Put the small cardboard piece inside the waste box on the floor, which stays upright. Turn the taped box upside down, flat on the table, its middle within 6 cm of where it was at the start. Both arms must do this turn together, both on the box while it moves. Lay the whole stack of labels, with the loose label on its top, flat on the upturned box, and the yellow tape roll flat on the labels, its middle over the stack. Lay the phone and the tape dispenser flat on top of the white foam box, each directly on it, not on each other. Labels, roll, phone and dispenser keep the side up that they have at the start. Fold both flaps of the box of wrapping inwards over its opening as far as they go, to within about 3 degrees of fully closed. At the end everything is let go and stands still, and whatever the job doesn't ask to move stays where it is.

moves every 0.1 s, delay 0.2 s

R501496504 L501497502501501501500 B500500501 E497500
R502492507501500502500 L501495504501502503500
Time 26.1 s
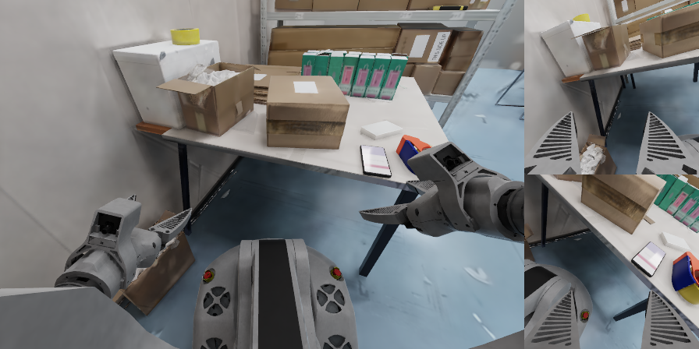C539 R570591337494568573586466539119e632551230 L440593338496535593596529494118e464558175 E500539

R504488511502500503460e502491497 L502493505501503504460e471504499
R505488512502500502460e503488496 L502493506501503504460e464504499
R503493508500500502472 L504492506502504505460
R503491509501500503500 L504491506502503504470
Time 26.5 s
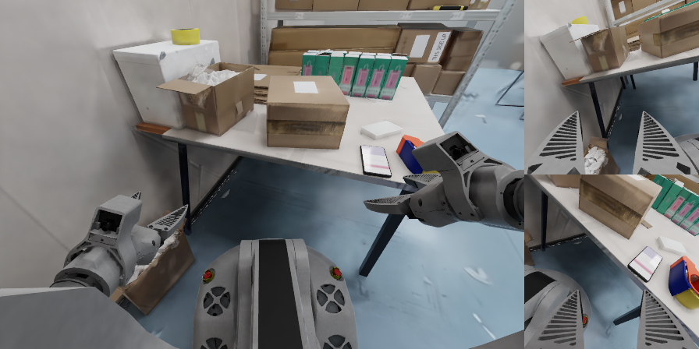C539 R571587341492567574587468538087e632549230 L440592339496534594594532492087e459559175 E500539

R503489510501500503500 L503491506502503504477
R505490509e503492500 L501494505501502503495e479503503
R503491509501500501500e503490500 L501494505501502504500e478503503
R502493509501500502500 L503492505501503504500
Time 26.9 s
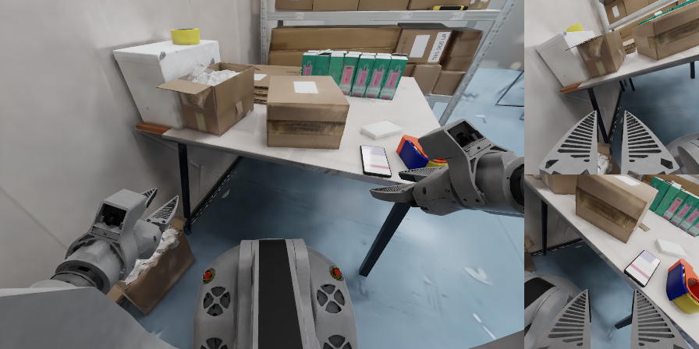C539 R572584344490566575588470538072e633548230 L441589341499532595592537489042e451561175 E500539

R503490510501500503500 L502491506502503504500
R504488511502500503500 L502491506502503504500
R504487512502500502500 L502492506502503505500
R505488512502500502500e502494502 L502492506502503505500
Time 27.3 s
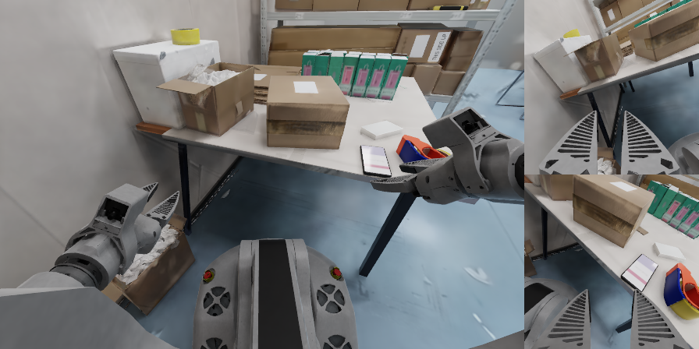C539 R573581348488565575589473538072e634545231 L442586343500531595590542486042e445563177 E500539

R504488511501500502500e502493502 L503492506502503505500
R503492508500500502500 L502493505501503504500
R502491508501499502500 L502493505501503504500
R502489510502499503500 L502492506501503504500
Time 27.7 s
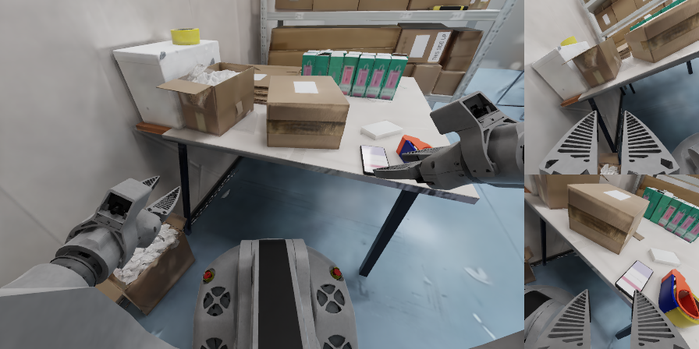C539 R575576352486563576589475537072e634544232 L443584345502529596586548483042e442565178 E500539

R505488511502500503500 L502492506502503504500
R505488511e502493503 L501491506502502504500e499507506
R505487512501500502500e503491504 L502492506502503504500e499508506
R502490511501500503500 L502492506502503504500
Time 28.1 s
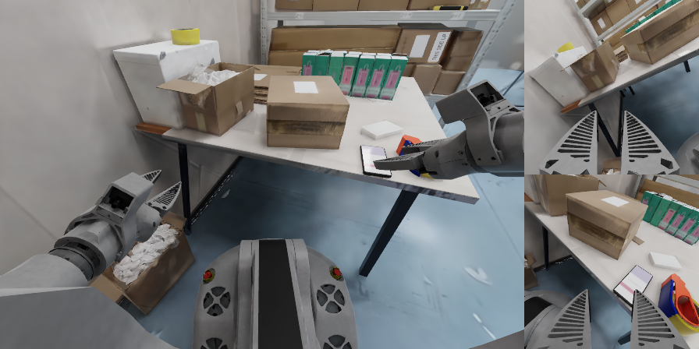C539 R575572356483561577590477538072e635544233 L443581347504528596583553481042e439567180 E500539

R503489511 L502492506502503504500
R503490509502500502500 L502494505501502504500
R502489509 L502494505501502504500
R503488511502500503500 L503493506501503504500
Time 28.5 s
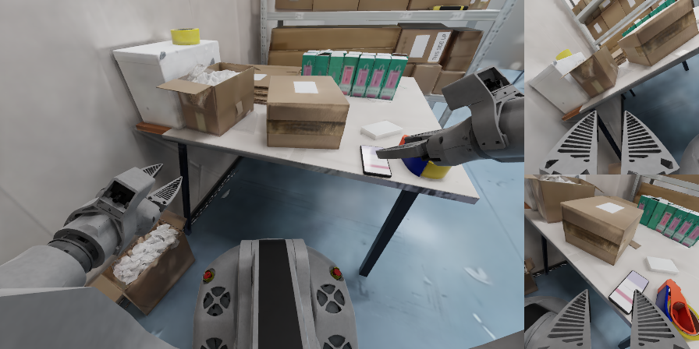C539 R577569359482560578591479537072e635542235 L444579349507527596580557479042e438569182 E500539

R502488511502500503500 L502491506502503504500
R503487512502500503500 L501491506502503504500e498508508
R503488511 L502492506502503504500e499508508
R503488512501500502500 L501492506502503505500
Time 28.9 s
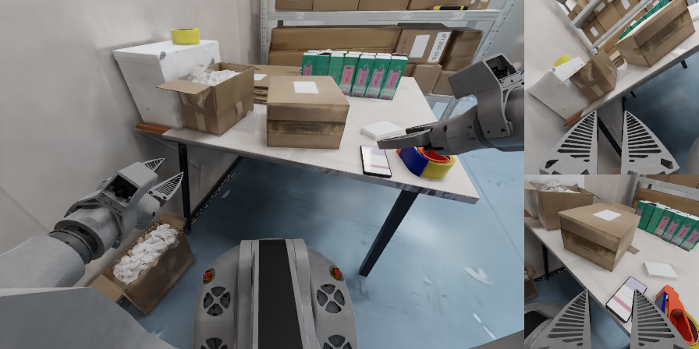C539 R578565363480558579591482537072e636542236 L445577351508526596576561477042e435571185 E500539

R503487511502500503500 L502492506502503505500
R502488510502500503500 L502494505501502504500
R503488510 L502494505501502504500
R503489511501499502500 L502493505501503504500
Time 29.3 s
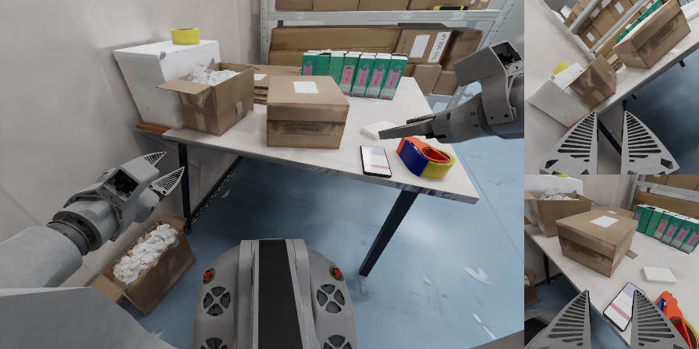C539 R579561367477556580592485537072e636540239 L446573354511524596571566475042e433573188 E500539

R502488511502499503500 L501492506502503504500
R504487511502500502500 L502492506502503504500e498508510
R503488511501500502500 L503493506502503504500e498508510
R502487511501500503500 L502492506502503504500
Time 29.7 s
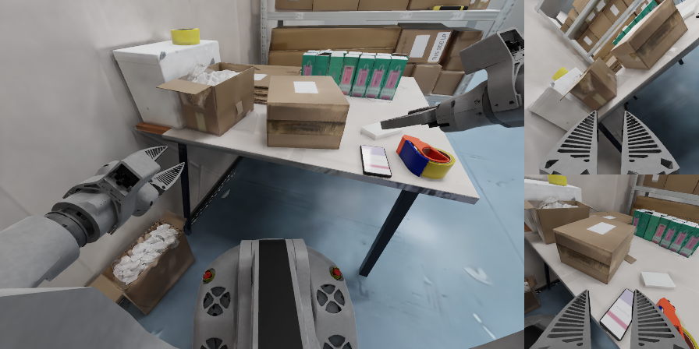C539 R580557371476554580592487537072e636539240 L446571356513524596566570474042e429575192 E500539

R502487511502500503500 L502492506501503504500
R501488509502499502500 L503493505501503504500
R502489510502499502500 L502493505502502504500
R503489511501500502500 L502493506502503504500
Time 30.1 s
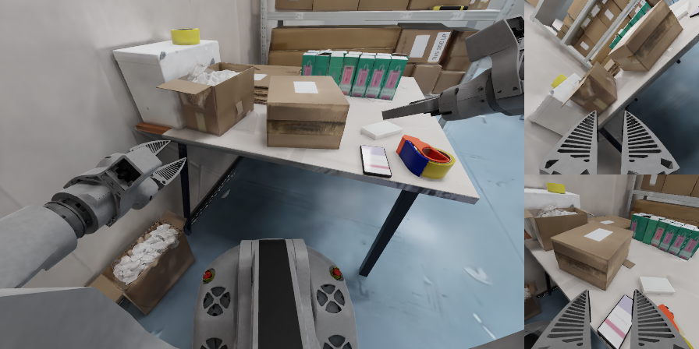C539 R581553375474553581593490537072e636538243 L447569357516523596561574472042e428577195 E500539

R503489511501500503500 L501493506501503504500
R502488511502500503500 L503493506501503504500
R503488511502500503500 L503492506502503504500e496506511
R503488511 L502493506502503504500e497506511
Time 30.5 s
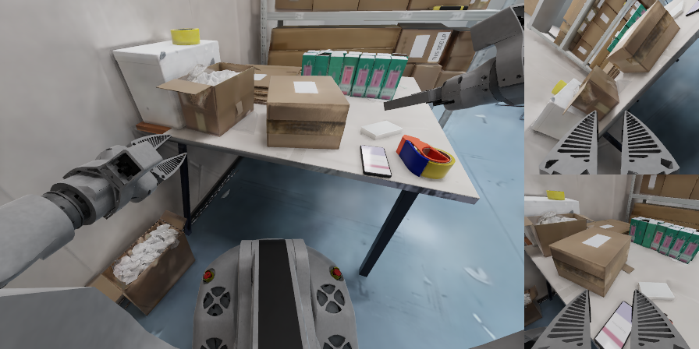C539 R582549379472550582593492537072e637537245 L448566360519522596556578471042e424578199 E500539

R503488511501500502500 L501492506502503504500
R502489509 L501494505501502504500
R502489509502499502500 L503494505501502504500
R502489510502499503500 L502493506501502504500
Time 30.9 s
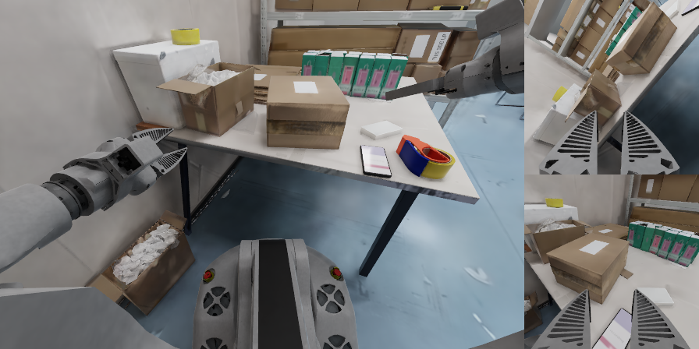C539 R584545383471548582593494537072e637536247 L449563362521521595551581471042e422580202 E500539

R503488511502500503500 L501493506502503504500
R503488512 L500493506502503504500
R502488511501500502500 L503493506501503504500
R502488511502500503500 L503492506501503504500
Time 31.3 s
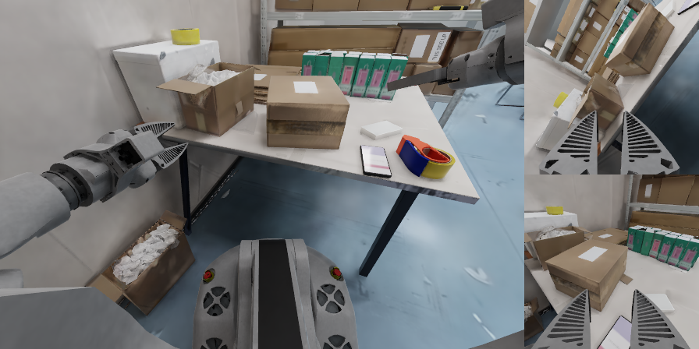C539 R585541387469546583593497537072e637534249 L449561364523521595545584471042e418580207 E500539

R502489511502499503500 L502492506502503504500
R502490509 L502494505502503503500
R502494505 L503492506502504505500
R500497502 L504490508502504506500
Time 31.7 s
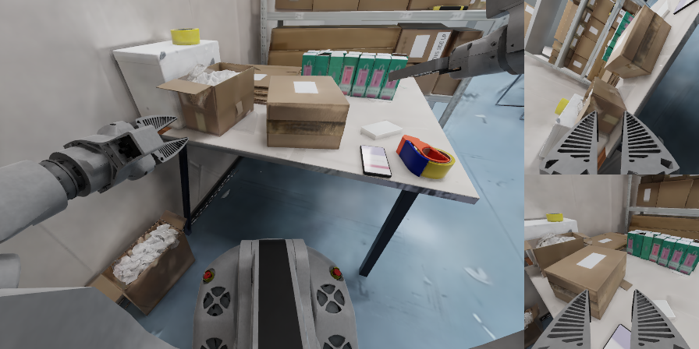C539 R586537391467543584593499537072e636533251 L450558366525521595540587470042e415580210 E500539

L505487509502505507500e488501522
L505487509502505507500
L503488508503504506500
Re500505503 L503489508503504506500
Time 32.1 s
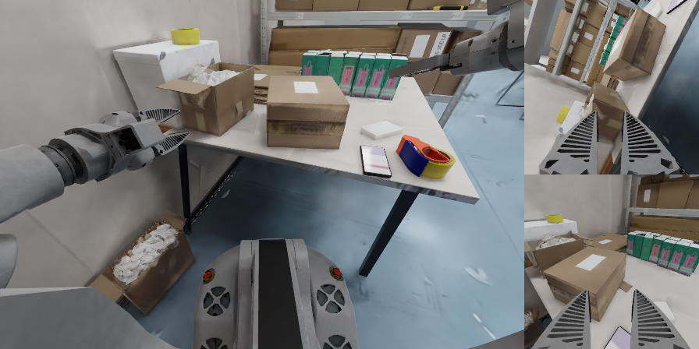C539 R586536392466543584593499537072e636532252 L452555369529521593530591470042e410580217 E500539

Re500505503 L504489509502505506500
R501494500 L504487509502505507500
L504486510503505507500
R500503500 L504489507502504506500
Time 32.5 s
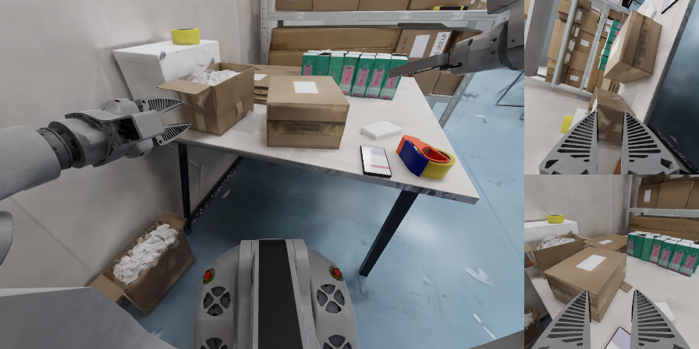C539 R586535392466543584593499538072e636533253 L453551372533521592521593471042e405579224 E500539

L503490507502504506500
L503489508503505506500
L503488510503505507500
L504487510502505507500
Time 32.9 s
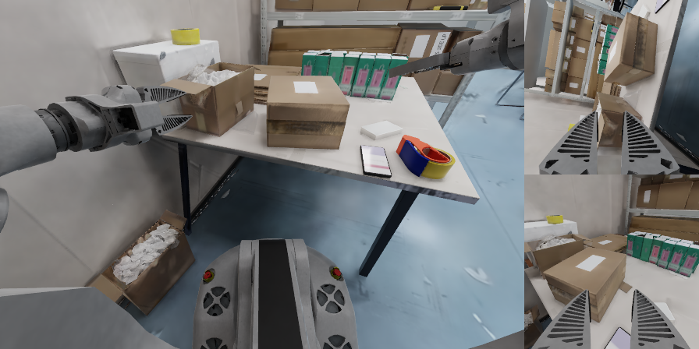C539 R586535392466542584593499537072e636533253 L454546375537522590511596473042e400576230 E500539

L504489507502504506500
L503490507502504506500
L504491507502504505500e486483511
L504490507502504505500e486482511
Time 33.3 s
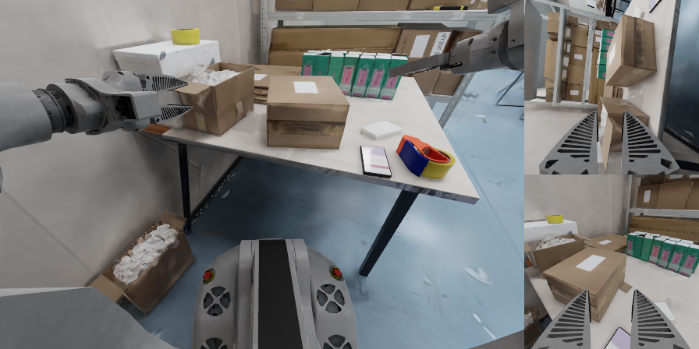C539 R586535392466543584593499537072e636533253 L455542379540523589501597475042e396572237 E500539

L503491506502504505500
Re500505503 L502491506502504505500
Re499506503 L502492506502503505500
R500492501 L502494504501502503500
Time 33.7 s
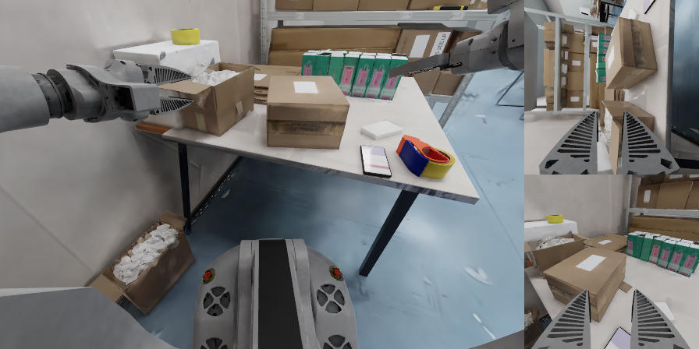C539 R586536392466543584593499537072e636533253 L456539381543523587493597477042e391566240 E500539

L502495503501502503500
L503496503501502503500
L503496503501502503500
L502496503500502502500e493488505
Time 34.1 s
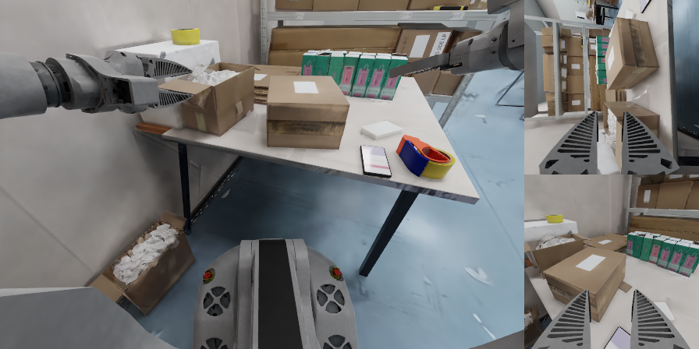C539 R586535392467543584593499537072e636534254 L457537383544524586488597479042e389563244 E500539

L502496503500502502500e494488504
L501496503501502502500
L502496502501502502500
L502497502
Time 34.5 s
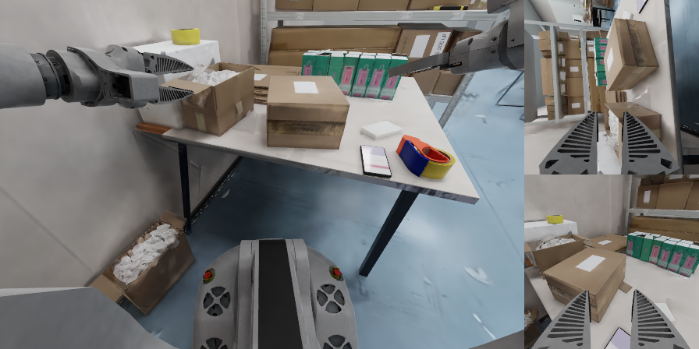C539 R586535392467542584593499537072e636534254 L457536384545525585485597480042e388560245 E500539

L502497502501501502500
L502497502
Re499506503 L501497502501502501500
Re499506504 L501497502
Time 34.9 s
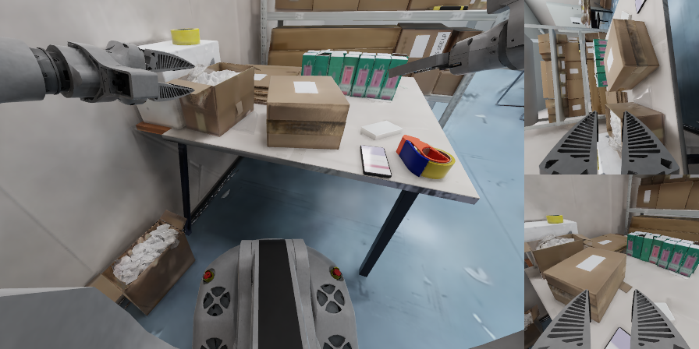C539 R586535392466543584593499537072e636535254 L458534385546526585482596481042e387558247 E500539

R501492500 L501497501500501501500
L502497501
R500502500 L501498502500501501500
L501498502500501501500
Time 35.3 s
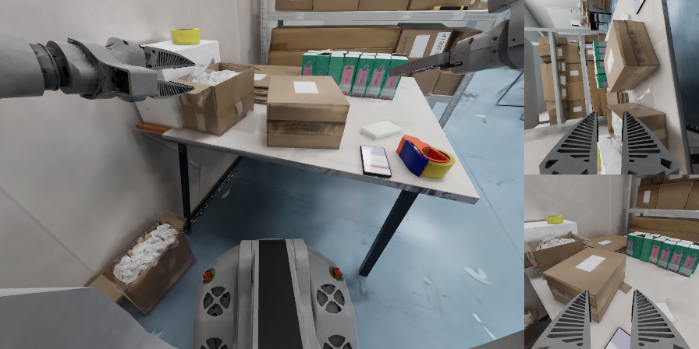C539 R586535392467543584593499537072e636536255 L458533386547526584480596482042e386557248 E500539

L501498501501501502500
L501498501
L501498502500501501500
L501498502
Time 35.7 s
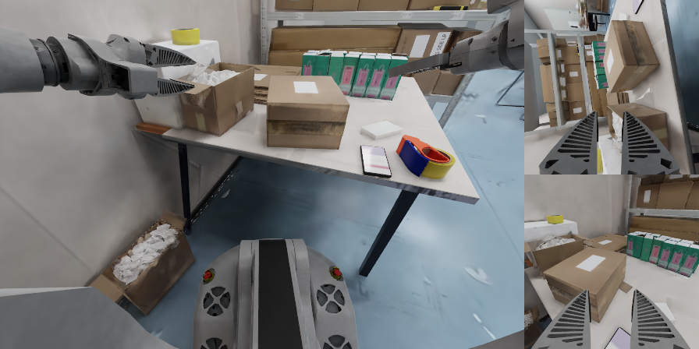C539 R586535392466543584593499537072e636536255 L458533386548526584478596483042e386555249 E500539

Re499505503
Re499505503
R501493500
hold
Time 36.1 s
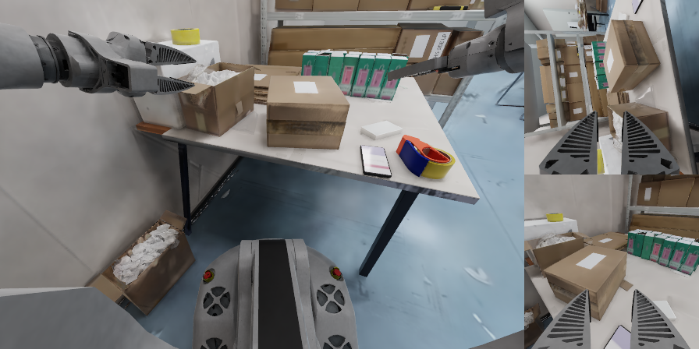C539 R586536392466543584593500538072e636537256 L458532387548526584477596483042e385554250 E500539

R500502500
hold
hold
hold
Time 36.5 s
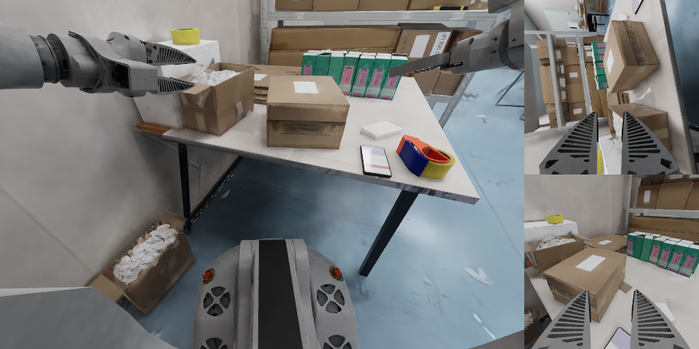C539 R586535392466543584593499537072e636537256 L458532387548526584477596483042e385554250 E500539

B504497500
B508495499
B513493499
B517491498
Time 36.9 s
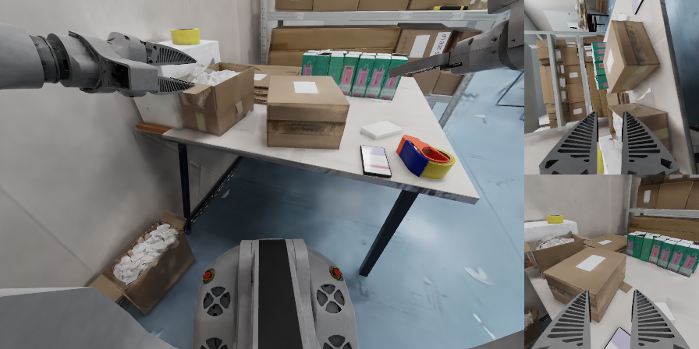C539 R586535392466543584593499537072e636537257 L458532387548526584477596483042e385554250 E500539

B519490498
B520489498
B520489498
B520489498
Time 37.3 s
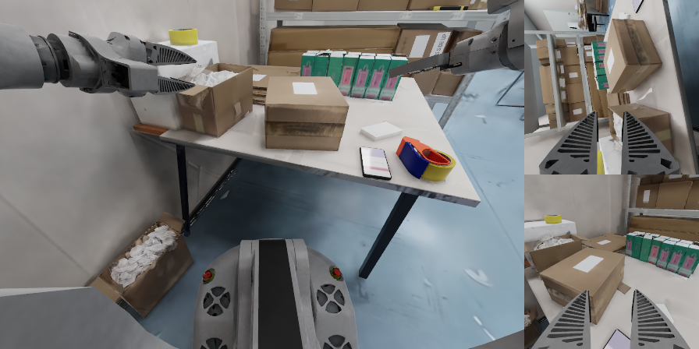C539 R585534390467543584593499537072e633536254 L457531386549526583477596483042e383553250 E500539

B520489498
B519489498
B519489498
B519488498
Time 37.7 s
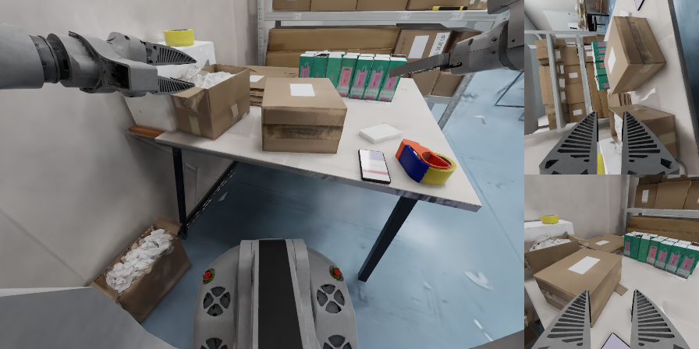C539 R588534394466543584593499537072e638536258 L461531388548526584477596483042e387553251 E500539

B520488498
B520488498
B520489498
B520489498
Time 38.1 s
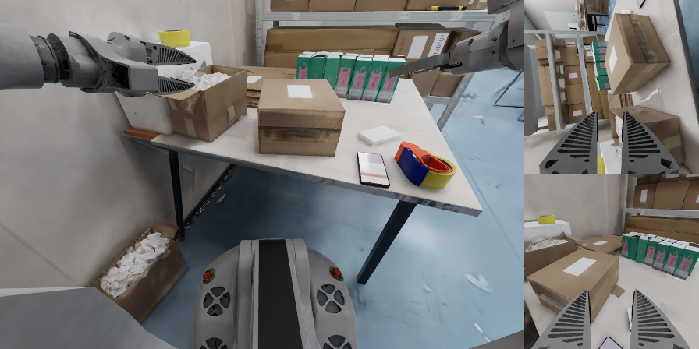C539 R584535391466543584593499538072e634537255 L457532385548526584477596483042e383554248 E500539

B520489498
B520489498
B520489498
B520489498
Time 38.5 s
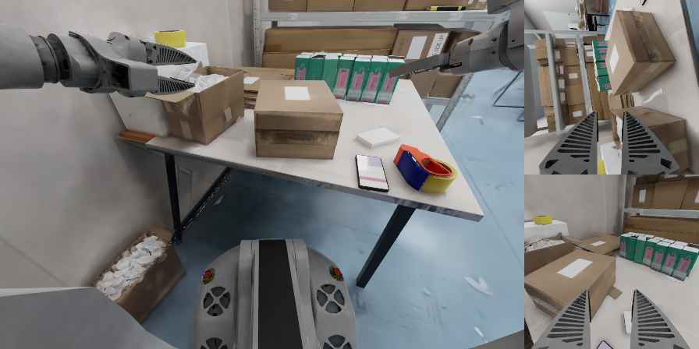C539 R587537393467543584593499537072e636538257 L459533388548526583477596483042e386556251 E500539

B520489498
B520489498
B520489498
B520489497
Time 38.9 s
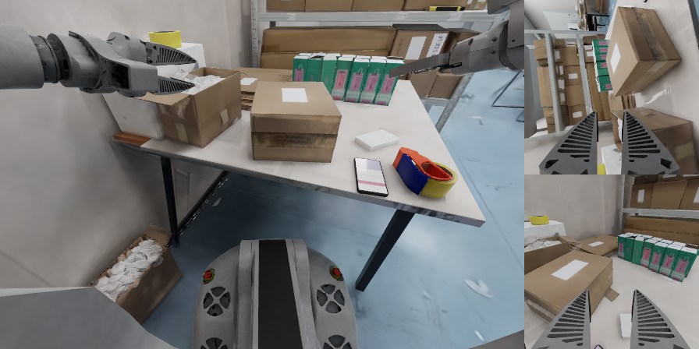C539 R586537390467543584593499537072e635539253 L459534385549526583477596483042e384556249 E500539

B520489497
B520489498
B520489498
B520488498
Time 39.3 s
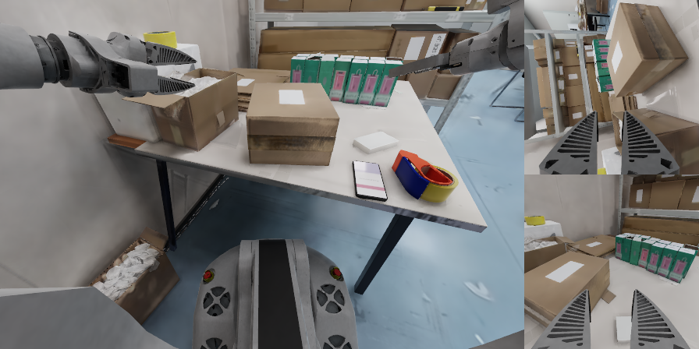C539 R585532395467543584593499537072e634534259 L458529390548526583477596483042e384551254 E500539

B520488498
B519488498
B520489498
B520489498
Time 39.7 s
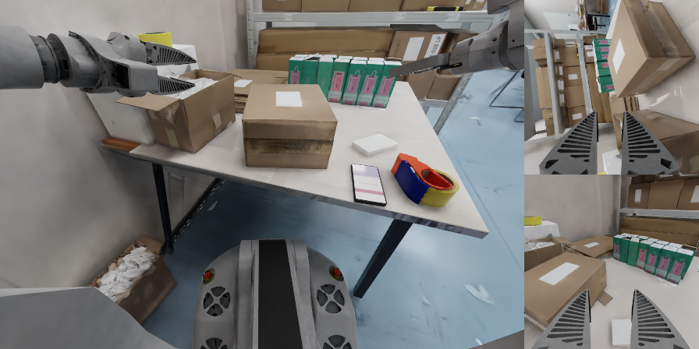C539 R585533392468543584593499536072e632535256 L457530389549526583477596483042e381552253 E500539

B520489497
B520489497
B520489498
B520489498
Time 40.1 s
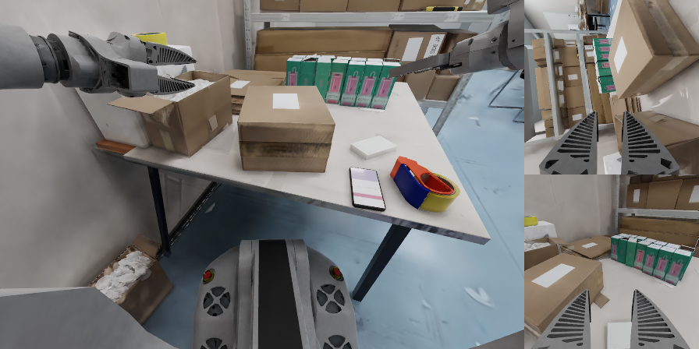C539 R587535390467543584593499536072e635536254 L459531386549526583477596483042e385554250 E500539

B520489498
B520489498
B520489498
B519489498
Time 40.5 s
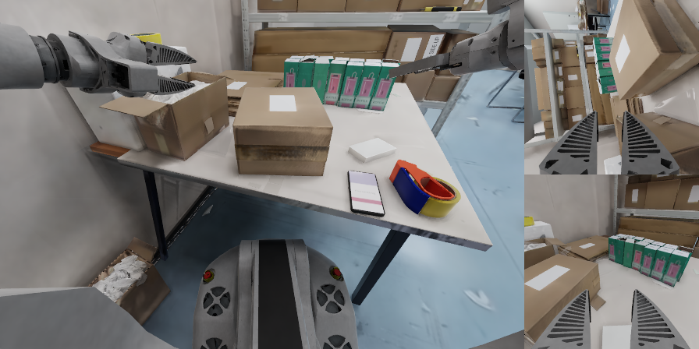C540 R591538388467543584593499537072e639539252 L463535383549527583477596483042e389557247 E500539

B519489498
B519489497
B520489498
B520489498
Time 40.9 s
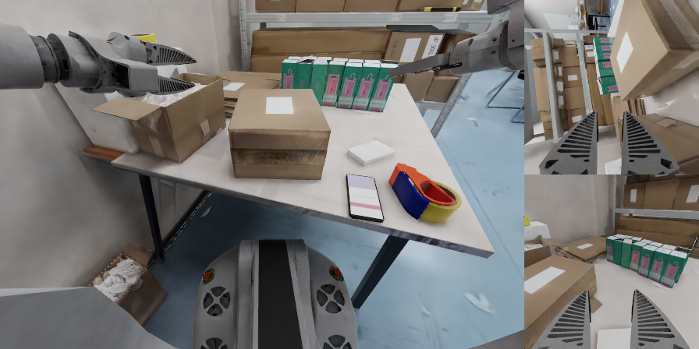C539 R586533389468543585594499535072e633535252 L459530387550527582477596483042e382552252 E500539

B520489498
B520489498
B520489498
B520489498
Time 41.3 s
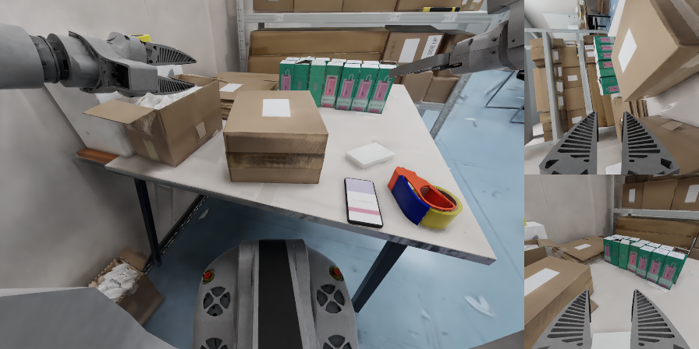C539 R587534391467543584593499537072e635536255 L459531387549527583477596483042e385553250 E500539

B520489497
B520488498
B520488498
B520488498
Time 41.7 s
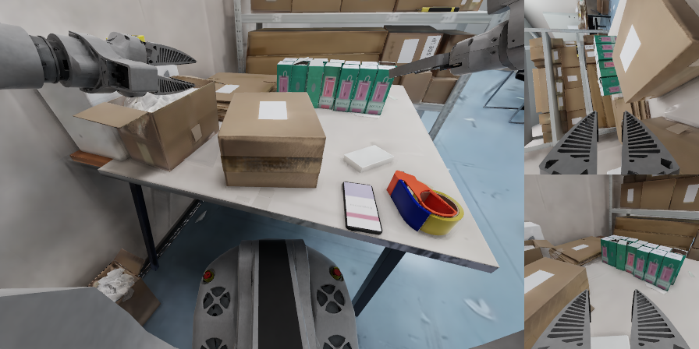C539 R590532390468543584593499536072e637534253 L462529386549527583477596483042e387551250 E500539

B520489498
B520489498
B520489498
B520489498
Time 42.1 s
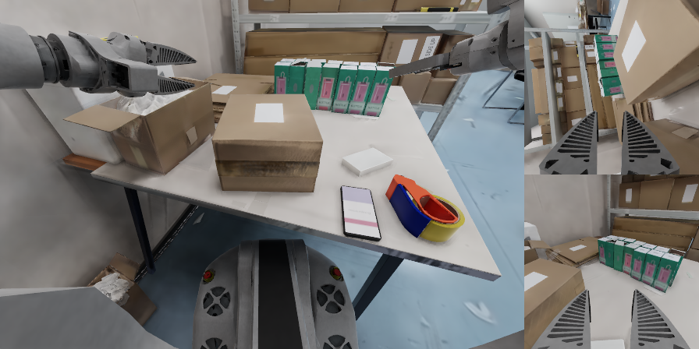C539 R586532392468543585594499535072e633534255 L458529389550527583477596483042e382551254 E500539

B520489497
B520489498
B520489498
B520489498
